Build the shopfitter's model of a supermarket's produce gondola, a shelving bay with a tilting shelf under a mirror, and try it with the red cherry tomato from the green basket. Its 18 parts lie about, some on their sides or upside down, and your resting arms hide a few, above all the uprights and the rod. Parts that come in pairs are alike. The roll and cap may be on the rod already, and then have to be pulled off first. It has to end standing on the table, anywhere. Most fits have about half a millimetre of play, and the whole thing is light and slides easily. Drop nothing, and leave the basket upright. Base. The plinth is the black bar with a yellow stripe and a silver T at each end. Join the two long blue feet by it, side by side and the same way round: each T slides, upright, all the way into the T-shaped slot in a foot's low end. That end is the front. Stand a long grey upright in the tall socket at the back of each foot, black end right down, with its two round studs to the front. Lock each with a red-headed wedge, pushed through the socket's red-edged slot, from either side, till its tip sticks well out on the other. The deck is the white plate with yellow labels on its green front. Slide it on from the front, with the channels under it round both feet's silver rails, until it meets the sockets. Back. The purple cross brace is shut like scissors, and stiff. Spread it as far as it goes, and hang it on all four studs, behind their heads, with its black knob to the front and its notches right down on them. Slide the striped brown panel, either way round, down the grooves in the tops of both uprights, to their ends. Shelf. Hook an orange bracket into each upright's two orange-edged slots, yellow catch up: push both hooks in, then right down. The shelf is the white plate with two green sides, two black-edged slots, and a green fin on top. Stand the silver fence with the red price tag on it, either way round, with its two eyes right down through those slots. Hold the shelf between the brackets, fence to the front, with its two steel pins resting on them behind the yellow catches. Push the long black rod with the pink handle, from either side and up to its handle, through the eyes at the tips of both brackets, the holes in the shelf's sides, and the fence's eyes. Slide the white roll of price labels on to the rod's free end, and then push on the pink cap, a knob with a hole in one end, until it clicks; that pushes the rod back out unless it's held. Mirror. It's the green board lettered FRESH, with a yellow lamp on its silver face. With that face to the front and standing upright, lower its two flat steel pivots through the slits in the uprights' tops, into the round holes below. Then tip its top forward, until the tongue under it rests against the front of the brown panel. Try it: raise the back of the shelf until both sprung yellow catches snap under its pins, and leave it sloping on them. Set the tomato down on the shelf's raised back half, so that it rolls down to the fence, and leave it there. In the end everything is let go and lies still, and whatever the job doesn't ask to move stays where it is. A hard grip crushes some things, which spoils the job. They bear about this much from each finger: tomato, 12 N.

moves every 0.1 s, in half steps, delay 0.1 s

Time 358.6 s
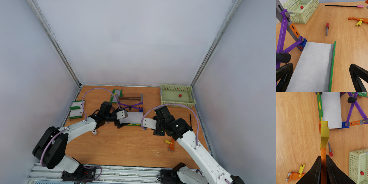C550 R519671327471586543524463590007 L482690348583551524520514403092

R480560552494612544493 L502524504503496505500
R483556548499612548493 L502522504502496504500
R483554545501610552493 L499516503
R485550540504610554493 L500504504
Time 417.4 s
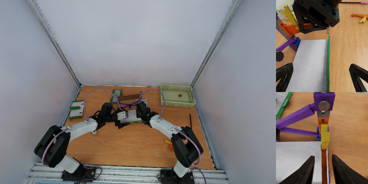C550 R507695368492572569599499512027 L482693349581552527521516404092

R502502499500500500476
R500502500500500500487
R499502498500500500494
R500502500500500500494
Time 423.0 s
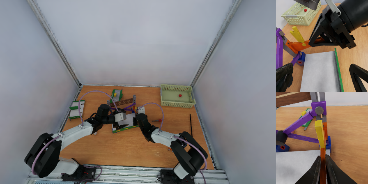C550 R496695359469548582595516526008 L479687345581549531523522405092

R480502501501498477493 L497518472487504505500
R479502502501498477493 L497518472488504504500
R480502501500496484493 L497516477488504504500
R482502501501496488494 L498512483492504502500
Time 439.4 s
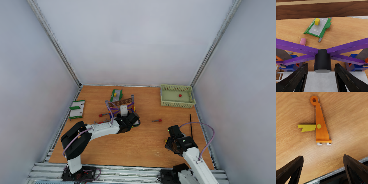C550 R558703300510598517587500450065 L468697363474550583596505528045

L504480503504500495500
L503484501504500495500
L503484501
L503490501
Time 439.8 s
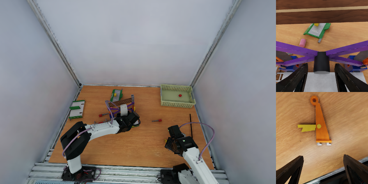C550 R558703300510598517587500450065 L469695363474549583596504528045

L503496501
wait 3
L505496493
L507492483
L509484470
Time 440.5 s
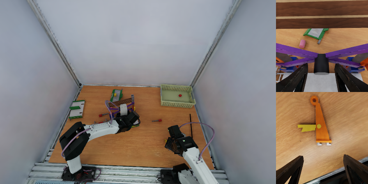C550 R558703300510598517587500450065 L469694363475549584596502528045

L511478460
L510474456
L507476458
L497474470500502513500
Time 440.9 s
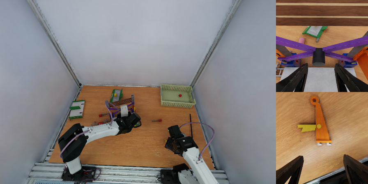C550 R558703300510598517587500450065 L471691359477549584596499527045

L494470476497508520500
L494450476496520534523
L497428474495532546523
L503422476498544560516
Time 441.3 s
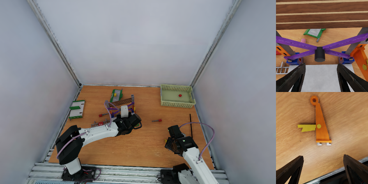C550 R558703300510598517587500450065 L472685355479549584598506521067

L506426481502548572500
L505448488507546580500
L504472495512542586500
L500490496516536589500
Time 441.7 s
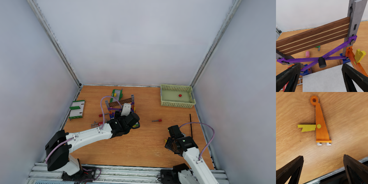C550 R558703300510598517587500450065 L473674354485543589596527503068

L498490496518532588500
L494476494520526584500
L491464491523522581500
L484462488523518581500
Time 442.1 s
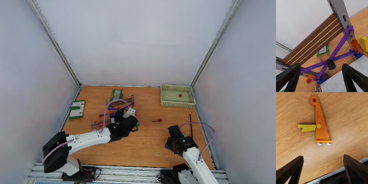C550 R558703300510598517587500450065 L472673354486531594578562491068

L480464484521512582500
L473466480518508581500
L472468477516504580500
L470476482512498578500
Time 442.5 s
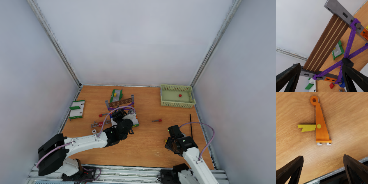C550 R558703300510598517587500450065 L469667352484515598546588494068

L471482488509494577500
L488514524506490567500
L501544556503486560500
L509562572500488547500
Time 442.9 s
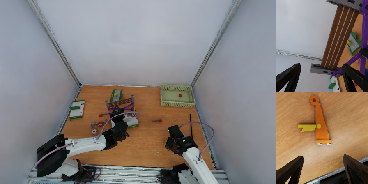C550 R558703300510598517587500450065 L466665352479505598522598499068

L501558579501488536500
L499518557504494516500
L504494541507500505500
L508494523504504503500
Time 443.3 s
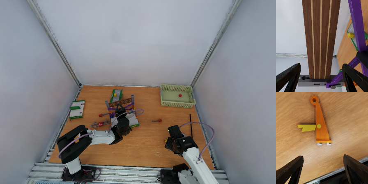C550 R558703300510598517587500450065 L465673363469501595504600500068

L512502514502506504500
L514512509498508505500
L513516507498508505500
L513518507497506506500
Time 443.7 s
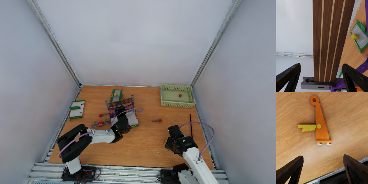C550 R558703300510598517587500450065 L465671364470500595505600501068

L511518508497506506500
L510518506497504506500
L506512503
L504504503
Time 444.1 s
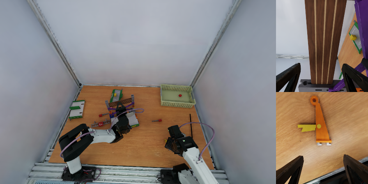C550 R558703300510598517587500450065 L466673364472501596502600500068

hold
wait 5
L496500509
L493500517
L493500522
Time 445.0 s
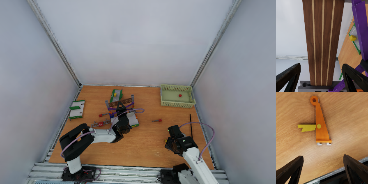C550 R558703300510598517587500450065 L466673366472500596502600500068

L496502518
L500504513
L502504512
L501504515
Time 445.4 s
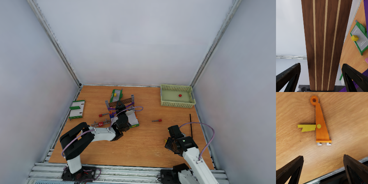C550 R558703300510598517587500450065 L465673368471500596503600501068

L499504519
L500506516
L503506510
L505506504
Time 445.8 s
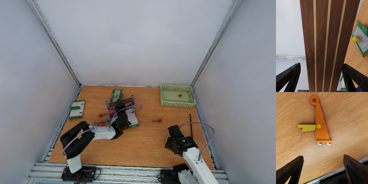C550 R558703300510598517587500450065 L464673370471500596503600501068

L505506502
L504506500
L504508500
L504506500
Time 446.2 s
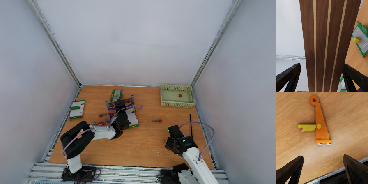C550 R558703300510598517587500450065 L464672371471500596503600501068

L502506499
L502504499
hold
hold
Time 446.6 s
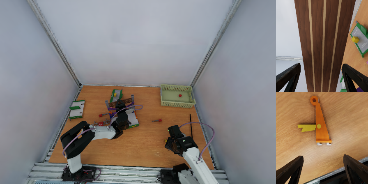C550 R558703300510598517587500450065 L464673371472501596502600500068

hold
hold
L500500500500500500460
L500500500500500500460
